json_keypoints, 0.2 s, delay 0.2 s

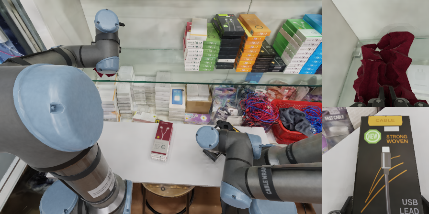R 294 -251 23, 36 -38 -85, -72 -69 0, 88. L 625 301 317, 59 35 -73, 17 -94 -30, 10. Camera -119 -6 773, 66 4 -75, 4 -100 -2
{"right": {"points": [250.8, -205.3, 125.6, 333.2, -213.7, 23.5, 255.2, -287.8, 23.3]}, "left": {"points": [554.2, 259.8, 405.0, 627.2, 287.0, 312.5, 622.0, 315.3, 321.6]}}

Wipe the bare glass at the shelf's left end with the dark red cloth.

{"right": {"points": [250.6, -205.5, 125.4, 333.0, -213.8, 23.2, 255.1, -288.0, 23.0]}, "left": {"points": [551.4, 229.6, 406.4, 625.7, 255.6, 315.2, 623.6, 274.8, 321.1]}}
